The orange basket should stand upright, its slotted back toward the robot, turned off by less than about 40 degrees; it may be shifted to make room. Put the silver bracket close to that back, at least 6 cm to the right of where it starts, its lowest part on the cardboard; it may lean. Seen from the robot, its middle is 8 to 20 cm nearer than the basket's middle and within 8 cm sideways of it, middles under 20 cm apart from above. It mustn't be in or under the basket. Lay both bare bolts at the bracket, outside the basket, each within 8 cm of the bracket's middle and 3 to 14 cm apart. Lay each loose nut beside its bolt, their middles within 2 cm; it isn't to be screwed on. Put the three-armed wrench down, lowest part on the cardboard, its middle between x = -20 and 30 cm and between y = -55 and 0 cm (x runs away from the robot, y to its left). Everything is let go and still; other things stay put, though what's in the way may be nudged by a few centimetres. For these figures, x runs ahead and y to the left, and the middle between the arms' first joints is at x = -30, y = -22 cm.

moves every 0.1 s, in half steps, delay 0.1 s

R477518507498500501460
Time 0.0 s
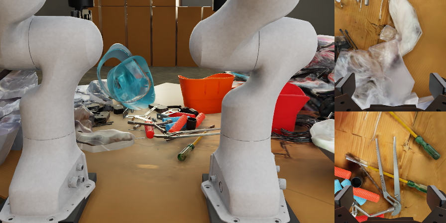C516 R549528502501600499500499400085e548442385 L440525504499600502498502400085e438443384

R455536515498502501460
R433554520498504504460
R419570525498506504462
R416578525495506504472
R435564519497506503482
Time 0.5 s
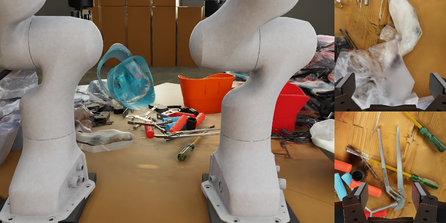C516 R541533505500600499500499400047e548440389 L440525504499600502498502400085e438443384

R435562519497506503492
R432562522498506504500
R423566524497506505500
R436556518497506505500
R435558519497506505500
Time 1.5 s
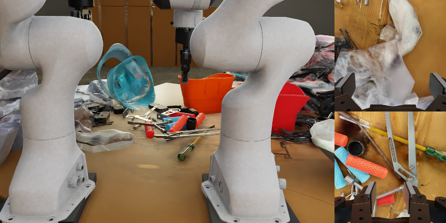C516 R519553511497600497497497400034e546434411 L440525504499600502498502400085e438443384

R418564531497508505500
R431554525497506505500
R429558524495506504500
R426560527497508505500
R420564529497508505500
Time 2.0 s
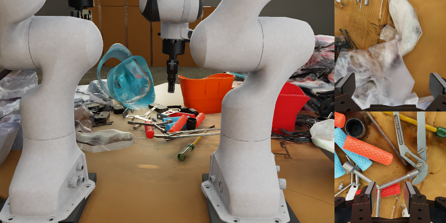C516 R508562515495600496495496400034e543434424 L440525504499600502498502400085e438443384

R430556523497506505500
R435552522495506504500
R444546521495506504500
R449540520497506503500
R455536518498506501500
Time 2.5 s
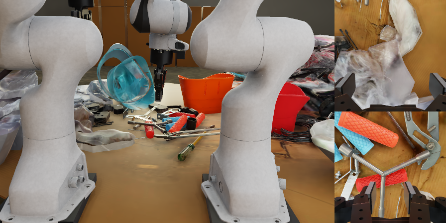C516 R498569518493600495493494400034e540436436 L440525504499600502498502400085e438443384

R462532514
R468528512
R474526512
R475524511500502500500
R475522511
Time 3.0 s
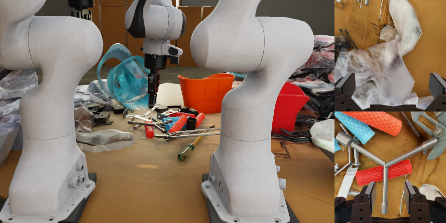C516 R492574520492599494492493401034e539438443 L440525504499600502498502400085e438443384

R477522510
R479520510
R484516506
R488512505
R490510503
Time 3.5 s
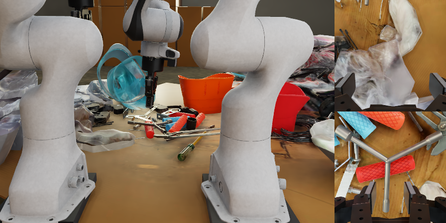C516 R490576521491599493492493401034e538439446 L440525504499600502498502400085e438443384

R491508505
R491508505
R491508502
R496508501
R497504500
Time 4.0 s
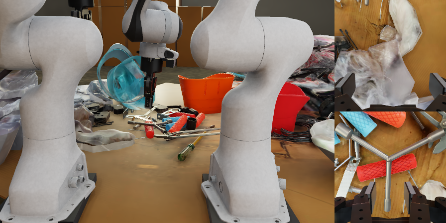C516 R489577521492599494491493401034e537439447 L440525504499600502498502400085e438443384

hold
hold
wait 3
R494520500500502500500
R486540499
R480558499
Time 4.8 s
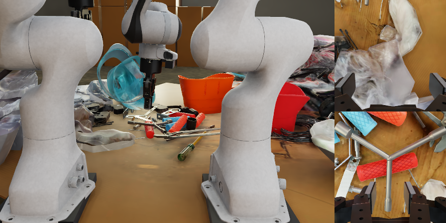C516 R488578522492600494491493401034e537440448 L440525504499600502498502400085e438443384

R479566497498502501500
R480562499
R487542503
R490532506
R491524508
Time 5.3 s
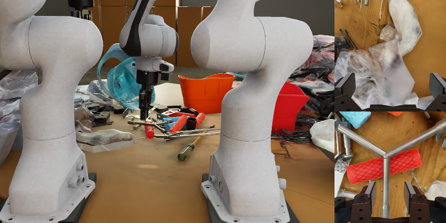C516 R485588521491599494490493401034e535444455 L440525504499600502498502400085e438443384

R492522507500502500500
R494524505
R494524505
R497524505
R497524505
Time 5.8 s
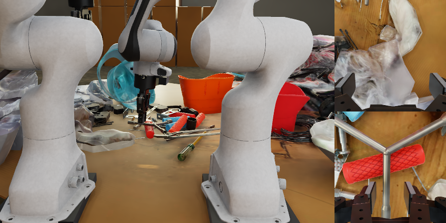C516 R483591521491599494489493401034e534446459 L440525504499600502498502400085e438443384

R501518507
R502512506
R504508507
R505504506
R505502506
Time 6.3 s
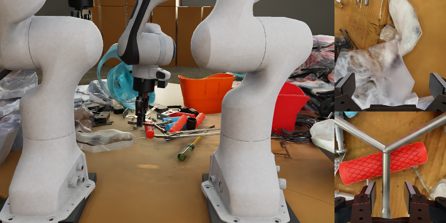C516 R482593521491599493489492401034e533447461 L440525504499600502498502400085e438443384

R505502506
R505502506
R503504503500502500466
R501504502500502500466
R500502500500502500470
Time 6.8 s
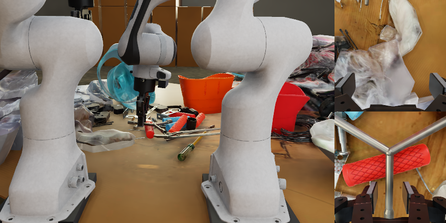C516 R483594521491599494489493401025e532447461 L440525504499600502498502400085e438443384

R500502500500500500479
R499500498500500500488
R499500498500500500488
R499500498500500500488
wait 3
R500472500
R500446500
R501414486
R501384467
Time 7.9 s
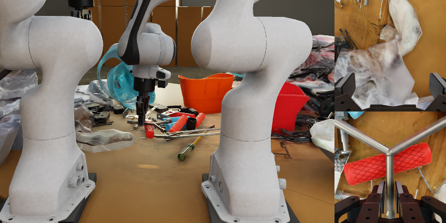C516 R482593522491599494488493401012e532447461 L440525504499600502498502400085e438443384

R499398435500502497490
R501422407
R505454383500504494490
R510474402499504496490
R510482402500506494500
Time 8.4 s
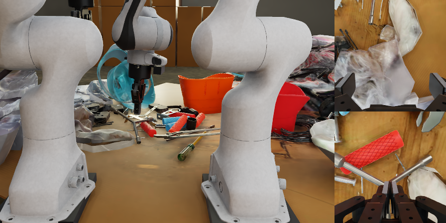C516 R479581513493600496488495401002e534440447 L440525504499600502498502400085e438443384

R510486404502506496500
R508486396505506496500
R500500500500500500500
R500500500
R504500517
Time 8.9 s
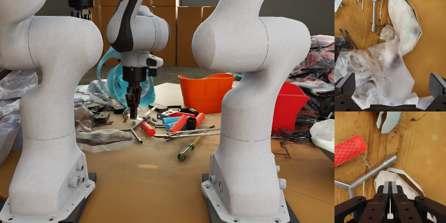C516 R478580501495600496487495401001e534438439 L440525504499600502498502400085e438443384

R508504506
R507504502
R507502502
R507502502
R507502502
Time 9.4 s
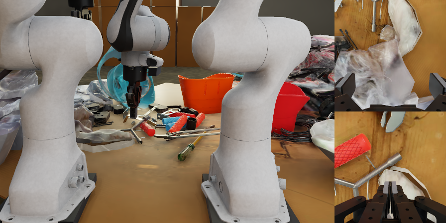C516 R478580502495600496486495401001e534438440 L440525504499600502498502400085e438443384

R504502502
hold
hold
R497498497
R497498497
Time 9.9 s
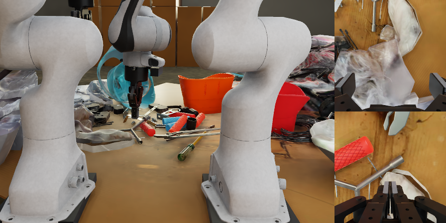C516 R479581503495600495487495401001e535438441 L440525504499600502498502400085e438443384

hold
hold
hold
hold
R487506522505500493525
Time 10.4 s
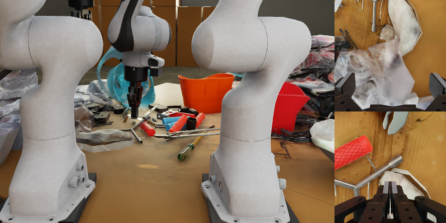C516 R478581503495600495487495401001e534438441 L440525504499600502498502400085e438443384

R476512542511498488525
R463524564517496483522
R452538576520498480513
R452544576518498482500
R460562561514500485500
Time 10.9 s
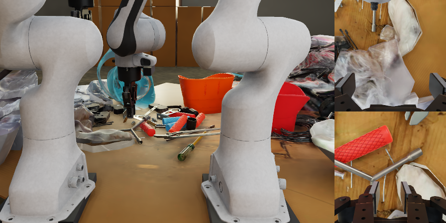C516 R474582511502600504491504400026e532441447 L440525504499600502498502400085e438443384

R472568548509502489500
R482568537506504492500
R489562528505504493500
R493552519505504496500
R495542515506504498500
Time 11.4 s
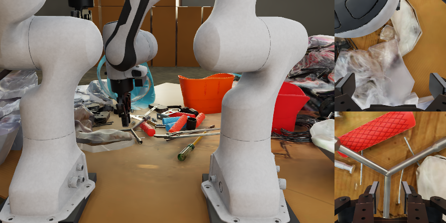C516 R470592517507600507493507401026e526447458 L440525504499600502498502400085e438443384

R498534513506504498500
R499524511506502498500
R498520510506502498500
R498520510506502498500
R499516508506504498500
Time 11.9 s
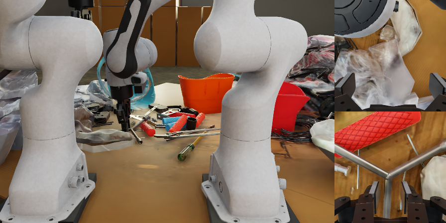C516 R469597517507600506493507400026e524450462 L440525504499600502498502400085e438443384

R499518508506504498500
R501520510506504498500
R501518510506502498500
R501514510506502498500
R499510508507502499500
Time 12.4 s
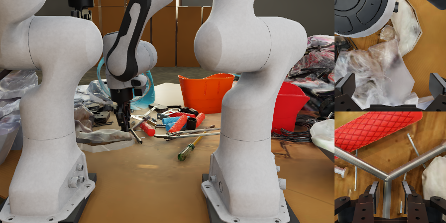C516 R469599517507600506493507401026e523452463 L440525504499600502498502400085e438443384

R499506508507504499500
R499504508506504498500
R501504504
R501504504
R501504502
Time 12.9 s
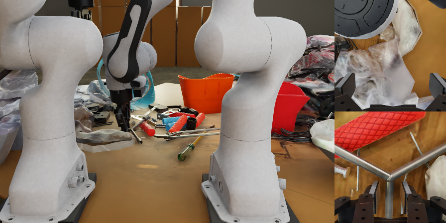C516 R469600518508599508492509401026e522452463 L440525504499600502498502400085e438443384

R501504502
R501504502
R501504502
R501504502
R503504500
R503504500
R503504500
R503504500
R503504500500500500474
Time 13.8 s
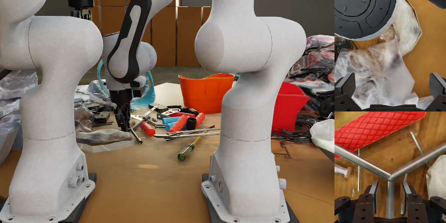C516 R469600518508599509491510401026e521452463 L440525504499600502498502400085e438443384

R502506499500500500474
R502506499500500500477
R502506499500500500487
R502506499500500500489
R502506499500500500489
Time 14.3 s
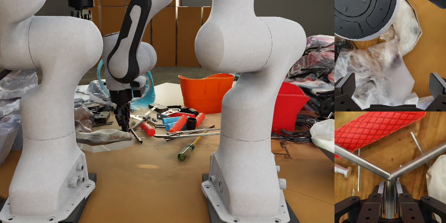C516 R469600518508599509491510401011e522452462 L440525504499600502498502400085e438443384

R502506499500500500489
R502506499
R502506499
R502506499
R502506499
R502506499
R502506499
R502506499
R502506499
R502506499
R502506499
R502506499
R502506499
R502478499
R503450500
R502412499
R503374497
R514372467496498501490
R526384435493498504490
R538410412491498505490
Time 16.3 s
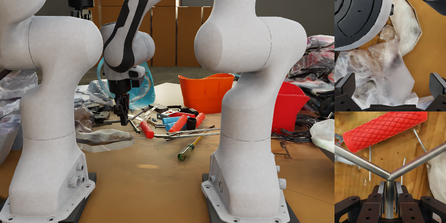C516 R467590520507599509489509401011e525448458 L440525504499600502498502400085e438443384

R549438392488498505490
R556456384488500505490
R559464381490500506490
R548468409492498507490
R548468411494498508490
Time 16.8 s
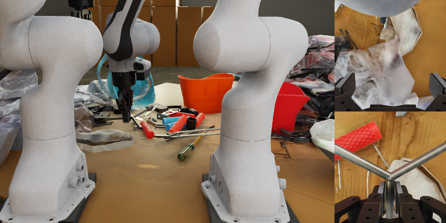C516 R472585504503600501486501401011e530441446 L440525504499600502498502400085e438443384

R547468410495500510490
R549470400494500511490
R542472419498498507490
R545472417498498507490
R544472413498498510490
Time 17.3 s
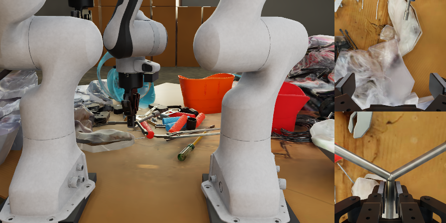C516 R478584490499600494483493402011e534437437 L440525504499600502498502400085e438443384

R544474401496500511490
R540476421499498508490
R540496426501498507490
R538518431501498507490
R533522443502496506490
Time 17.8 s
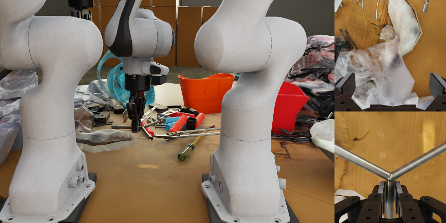C516 R482583478495599489481488403011e537435427 L440525504499600502498502400085e438443384

R527538458504496505490
R519546476504496505490
R511542485503496503490
R508544488
R505540490
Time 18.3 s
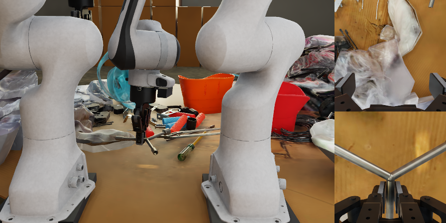C516 R486591472494599489480488403011e534436431 L440525504499600502498502400085e438443384

R501536492500494503490
R499528493501494504490
R498518494501496504490
R496514495
R496512495
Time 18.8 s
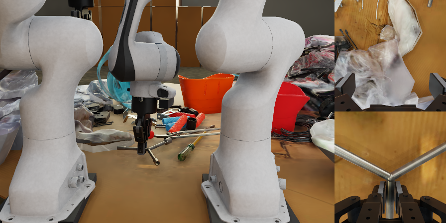C516 R487598471494599489481488403011e529439439 L440525504499600502498502400085e438443384

R496508495
R498508494
R499510496
R499506496501494502490
R500500500500500500490
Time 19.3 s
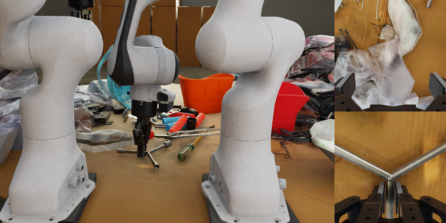C516 R486600471493599489480488403011e527440442 L440525504499600502498502400085e438443384

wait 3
R500500500500500500514
R500498500500500500513
R500498500500500500513
hold
R504468499
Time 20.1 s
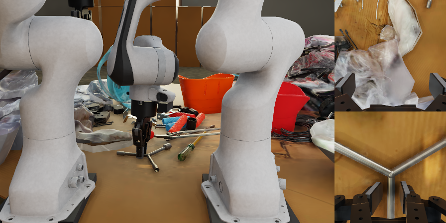C516 R486601471493599489479488403024e527440442 L440525504499600502498502400085e438443384

R507438499
R508400506500498500481
R510368512500500500481
R508384540504504499484
R508412562506508498495
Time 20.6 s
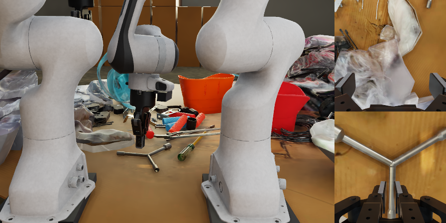C516 R485591474493599488480487403008e532437435 L440525504499600502498502400085e438443384

R508448577505512496500
R510476560502510496500
R502490564499510496500
R496498569498510494495
R491500579498512494514
